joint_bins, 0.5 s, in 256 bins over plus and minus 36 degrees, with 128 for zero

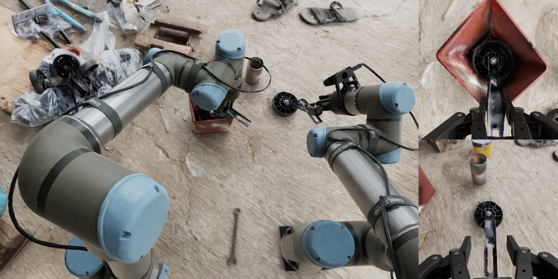R joints -90 -78 -139 -24 105 -25, 442 -371 185, 50 26 -83, 48 -88 1, 57. L joints -118 -106 -98 -66 89 -82, 445 -78 151, 0 -1 -100, 81 -59 1, 32. Camera -41 -8 999, 41 -1 -91, -3 -100 -1

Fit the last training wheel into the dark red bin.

128 128 128 128 128 128 164 128 132 134 118 128 128 123
